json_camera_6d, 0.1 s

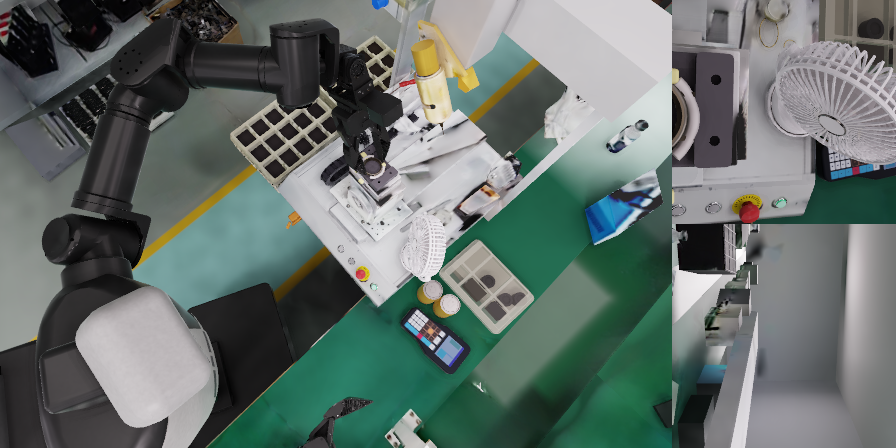R 99 382 777, 89 -45 0, 44 85 -29, 92. L 81 -131 905, 29 62 73, -77 60 -21, 45. Camera 1227, 0 -31 -95
{"right": {"position": [0.099, 0.382, 0.777], "rotation": [-0.126, -0.257, -0.958, 0.436, 0.853, -0.286], "gripper": 0.092}, "left": {"position": [0.081, -0.131, 0.905], "rotation": [0.565, 0.499, -0.657, -0.772, 0.602, -0.206], "gripper": 0.045}}

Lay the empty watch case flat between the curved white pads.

{"right": {"position": [0.099, 0.382, 0.777], "rotation": [-0.128, -0.258, -0.958, 0.436, 0.853, -0.288], "gripper": 0.092}, "left": {"position": [0.081, -0.131, 0.905], "rotation": [0.564, 0.499, -0.658, -0.772, 0.602, -0.206], "gripper": 0.057}}
